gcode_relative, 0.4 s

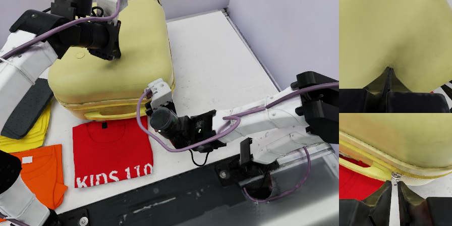R 240 -66 114, 92 21 -33, 23 -97 2, 8. L 371 -7 253, 48 -55 -68, -72 -69 5, 0. Camera -117 -8 719, 47 -15 -87, -31 -95 -1

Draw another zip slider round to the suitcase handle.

T1 G91 G1 X9.0 Y50.4 Z0.0 A-0.4 B-0.3 C-6.7 S0.0
